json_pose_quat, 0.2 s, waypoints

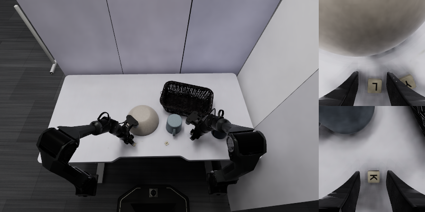R 258 -227 36, 22 24 -94, 72 -69 0, 36. L 237 136 13, 16 -15 -98, -70 -71 0, 39. Camera -142 -29 946, 53 -1 -85, -1 -100 0
{"right": {"position": [0.258, -0.227, 0.036], "rotation": [0.068, -0.906, -0.389, -0.153], "gripper": 0.036}, "left": {"position": [0.237, 0.136, 0.013], "rotation": [0.040, 0.920, -0.377, 0.102], "gripper": 0.039}}

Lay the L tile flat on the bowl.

{"right": {"position": [0.258, -0.227, 0.035], "gripper": 0.037}}
